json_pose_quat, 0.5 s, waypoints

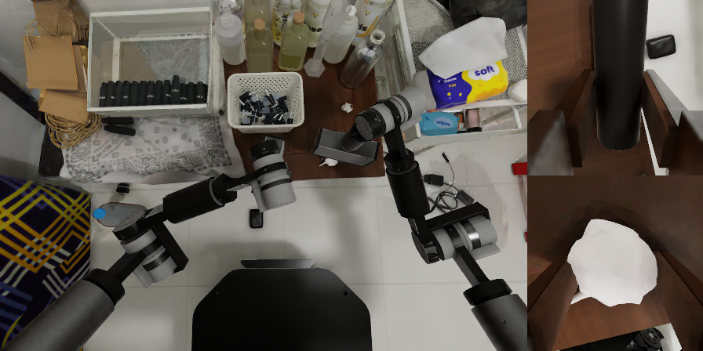R 579 -147 17, -1 -1 -100, -26 -97 1, 37. L 529 29 16, -2 -7 -100, -97 26 0, 22. Base. Camera 411 51 816, 15 0 -99, -1 -100 0
{"right": {"position": [0.579, -0.147, 0.017], "rotation": [0.003, 0.992, -0.130, -0.003], "gripper": 0.037}, "left": {"position": [0.529, 0.029, 0.016], "rotation": [0.030, 0.608, -0.793, 0.020], "gripper": 0.022}, "base": [0.000, 0.000, 0.000]}

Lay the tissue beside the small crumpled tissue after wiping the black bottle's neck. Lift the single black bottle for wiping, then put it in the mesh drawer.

{"right": {"position": [0.580, -0.147, 0.056], "rotation": [0.004, 0.992, -0.129, 0.004], "gripper": 0.000}, "left": {"position": [0.530, 0.031, 0.056], "rotation": [0.031, 0.608, -0.793, 0.023], "gripper": 0.000}}
